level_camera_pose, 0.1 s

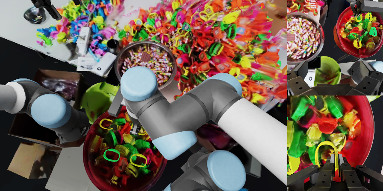R -10 575 168, 0 100 0, 34 0 94, 6. L -217 316 428, 38 88 -30, -36 -16 -92, 85. Camera 766, 0 90 43, 100 0 0
R497644292500600500534500594006 L446579357538588470464484408085

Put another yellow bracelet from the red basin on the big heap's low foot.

R499641294499600501540499592000
